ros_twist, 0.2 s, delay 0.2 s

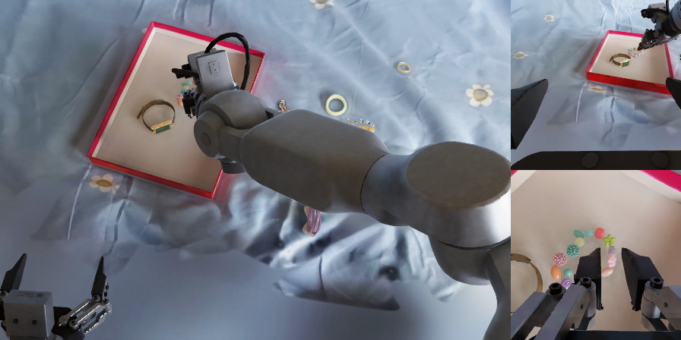R 761 19 34, 70 12 -71, 17 -98 0, 20. L 418 213 191, 95 -15 -26, -16 -99 -1, 98. Camera 101 6 997, 45 -5 -89, -12 -99 0

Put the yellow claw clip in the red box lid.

right_twist: {linear: {x: -0.060, y: -0.044, z: 0.164}, angular: {x: 0.01, y: 0.00, z: 0.01}}
right_gripper: {position: 0.052}
left_twist: {linear: {x: 0.000, y: 0.000, z: 0.000}, angular: {x: 0.00, y: 0.00, z: 0.00}}
left_gripper: {position: 0.098}
